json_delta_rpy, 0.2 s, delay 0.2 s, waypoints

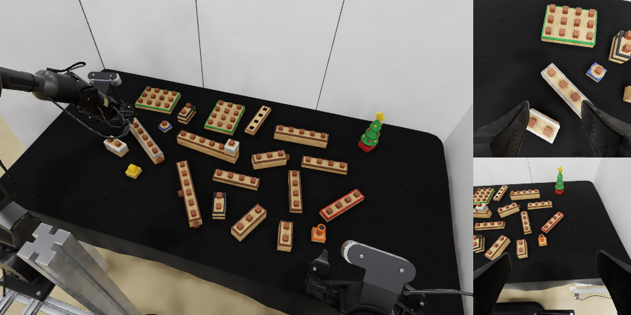R 96 -311 250, 83 0 -56, -1 -100 -1, 101. L 386 332 106, 50 11 -86, 22 -97 1, 62. Camera -133 -193 736, 60 20 -77, 32 -95 0

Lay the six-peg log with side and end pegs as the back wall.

{"right": {"position": {"x": 0.1, "y": 0.0, "z": 0.1}}, "left": {"position": {"x": -4.9, "y": -67.9, "z": 0.2}, "rotation": {"roll": -7.0, "pitch": 8.7, "yaw": 6.1}, "grip": 0.54}}
